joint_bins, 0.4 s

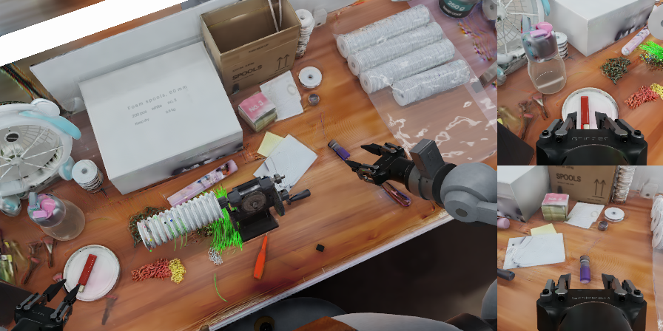R joints -106 15 21 119 62 -11 15, 370 -311 57, 67 22 -71, 31 -95 0, 50. L joints 91 13 9 -109 -68 -17 6, 350 348 68, 54 -45 -71, -64 -77 0, 30. Camera 118 60 1018, 32 -14 -94, -40 -92 0

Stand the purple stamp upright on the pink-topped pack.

124 128 129 128 128 130 130 129 128 128 128 128 128 128 128 76
